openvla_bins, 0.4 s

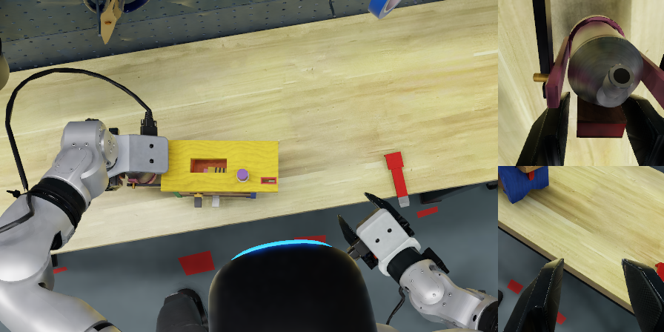R 154 63 973, -49 -61 63, 76 -65 -5, 45. L -193 4 977, 1 17 99, 3 98 -17, 39. Camera 1029, 0 -17 -99

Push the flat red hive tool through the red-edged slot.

159 126 141 111 125 177 144 128 128 128 128 128 128 122
